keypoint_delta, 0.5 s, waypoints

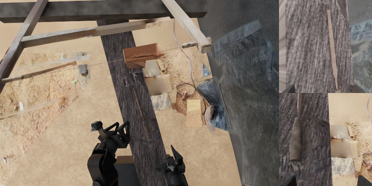R 106 665 -181, -17 67 72, 97 -1 24, 59. L -64 659 -79, 35 66 66, 80 -58 16, 54. Camera 751, 1 100 7, 100 -1 0

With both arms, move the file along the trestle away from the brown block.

R456494519498513482485515488 L520496556513500483536505476
